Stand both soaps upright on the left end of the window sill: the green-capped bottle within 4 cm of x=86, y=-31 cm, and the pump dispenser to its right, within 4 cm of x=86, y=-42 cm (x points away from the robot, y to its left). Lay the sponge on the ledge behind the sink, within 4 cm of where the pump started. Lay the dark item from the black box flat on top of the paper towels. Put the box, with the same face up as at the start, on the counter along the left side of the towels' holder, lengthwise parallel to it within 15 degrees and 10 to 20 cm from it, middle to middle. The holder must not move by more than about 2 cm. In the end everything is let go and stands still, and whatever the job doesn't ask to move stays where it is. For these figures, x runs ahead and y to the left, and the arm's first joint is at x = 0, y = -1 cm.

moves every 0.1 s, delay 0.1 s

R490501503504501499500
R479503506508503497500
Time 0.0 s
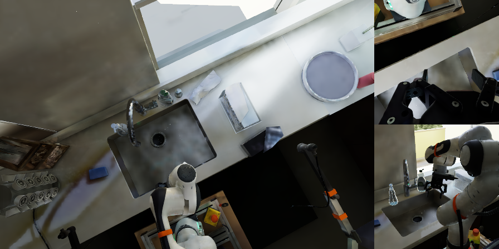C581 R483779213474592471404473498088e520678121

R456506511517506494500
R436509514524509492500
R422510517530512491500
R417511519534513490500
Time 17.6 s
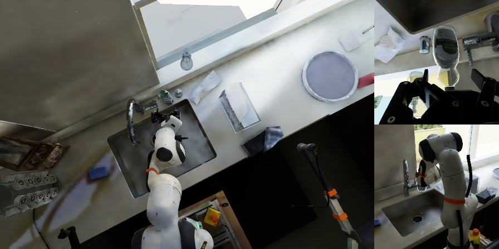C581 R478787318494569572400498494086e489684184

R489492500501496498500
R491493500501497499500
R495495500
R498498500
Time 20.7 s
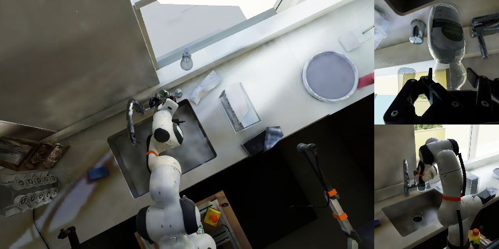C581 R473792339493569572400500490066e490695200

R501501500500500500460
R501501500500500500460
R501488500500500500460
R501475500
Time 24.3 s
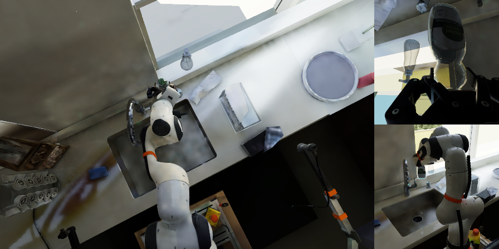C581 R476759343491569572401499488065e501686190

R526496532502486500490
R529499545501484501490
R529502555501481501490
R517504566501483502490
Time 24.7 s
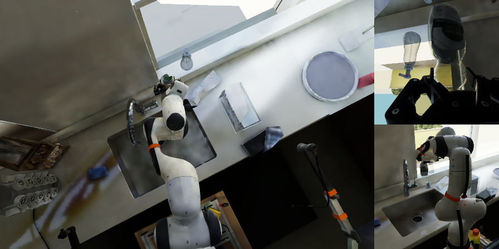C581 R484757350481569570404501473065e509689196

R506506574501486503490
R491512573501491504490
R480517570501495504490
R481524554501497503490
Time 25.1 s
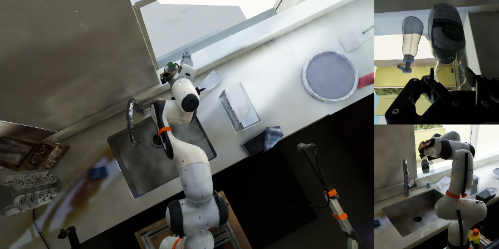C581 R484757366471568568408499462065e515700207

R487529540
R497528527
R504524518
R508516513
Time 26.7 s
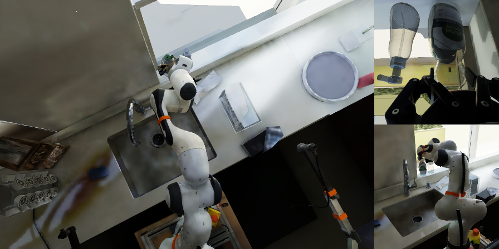C581 R481766376470567568408499460065e513714217

R501499499500501500518
R501499499500501500518
R501499498500501500518
R500500498500500500512
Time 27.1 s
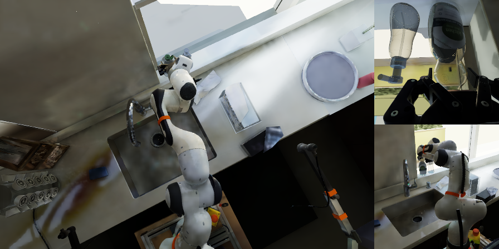C581 R481765376470566568408499461080e513714217

R505500485
R510497473
R521492454498501500500
R530488436498502501500
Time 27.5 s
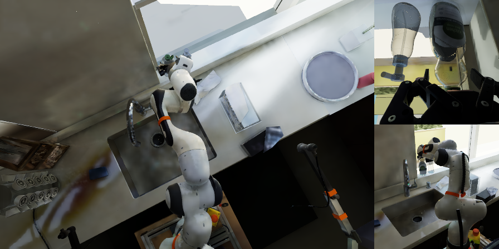C581 R483764374471566569408499462083e514709214

R543490422494508503493
R553494413491513504493
R561501409488518505488
R565506408486522507494
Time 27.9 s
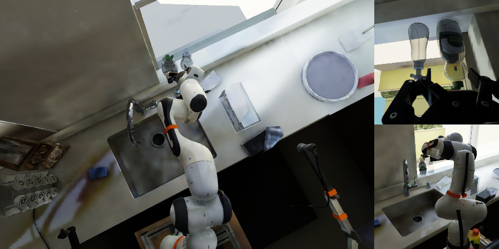C581 R498759358474569568404491473075e519696201

R567510408486523509489
R568513409486523510495
R567515409487521511489
R565515410488520512494
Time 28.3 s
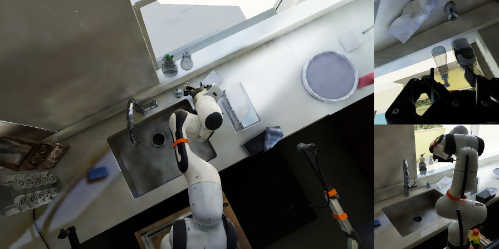C581 R520761337483575564402479498064e519684186

R562515412490518512491
R559516414492515512500
R557517415494513511493
R556517417495512511500
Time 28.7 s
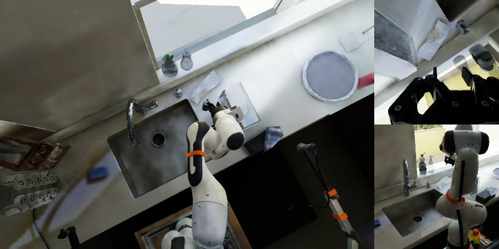C581 R542766315485578560408466520054e516678173

R555518419496511511492
R554519421498510512500
R554521425500509513494
R554523428502509515500
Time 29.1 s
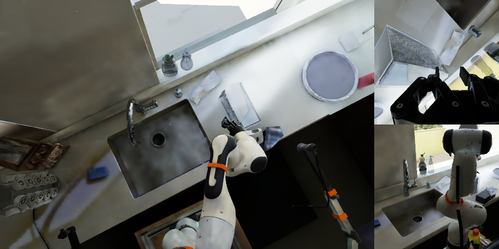C581 R563771292484579560418456535046e515675164

R555526434505509517495
R556529438507510518500
R557533445511510520500
R559538451514510521500
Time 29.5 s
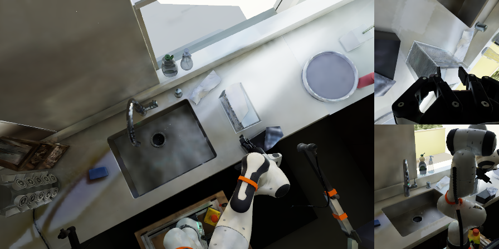C581 R582778271477572565434440544041e520675161

R562545458518511523500
R566550464520511525500
R570555472524512527500
R574559478527513528500
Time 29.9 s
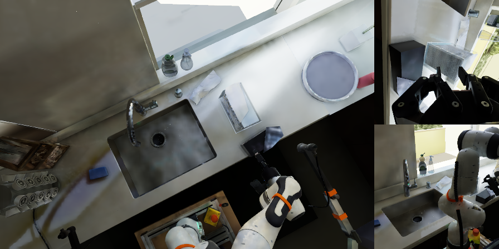C581 R599790255470553579460418540041e536681164

R573562486528513527500
R571564492529513525500
R563559506524510519500
R557552518520507513500
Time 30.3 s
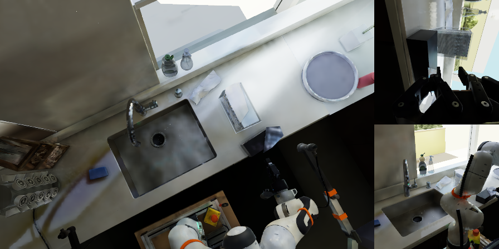C581 R618806248473523593491403522041e560697168

R544538527513504506500
R533525531509502502500
R521512526507501500500
R514503518505501500500
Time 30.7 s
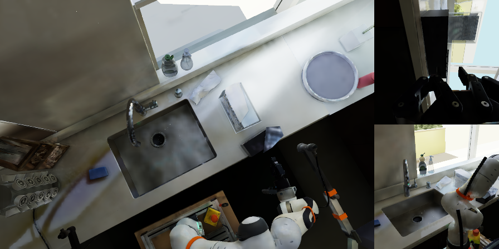C581 R628817253474514595497401514041e573712170

R509499511504501500500
R506499508504502501500
R504500507504502501500
R502501506504502501500
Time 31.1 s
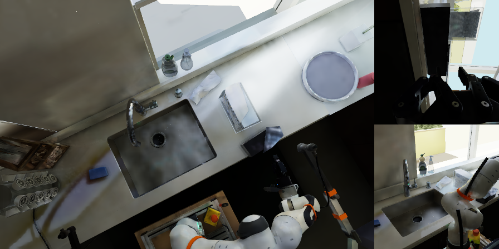C581 R630816254474513596497401513041e574715171

R502502505503501501500
R502501503
R502500501
R502499500
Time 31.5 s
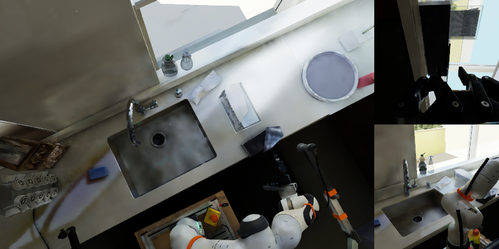C581 R630817255474511596498401511041e575716171

hold
hold
hold
hold
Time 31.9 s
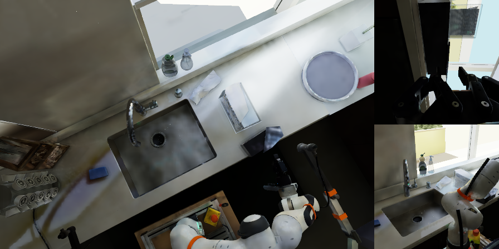C581 R630816256474510596498401510041e575716171

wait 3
R495500508
R492500517
R490500523
R490502527
R492504524
R495505521497502499500
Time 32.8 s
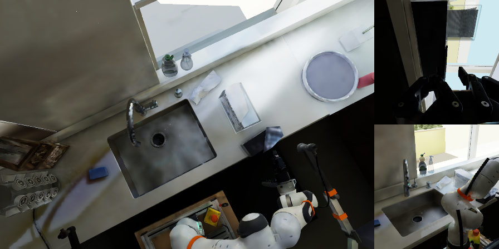C581 R627815262473508596499400508041e575716173

R497505517497502499500
R498505514497502499500
R500505509497501499485
R501505506497501498485
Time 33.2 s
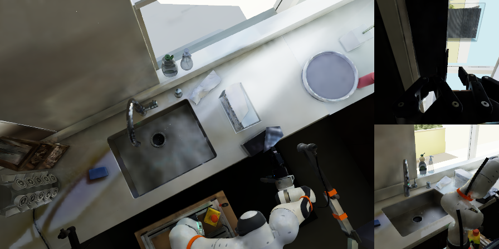C581 R626815267473508596499400508038e574716175

R502505503497501498487
R502505503497502499500
R502505503497502499474
R502505503498502499474
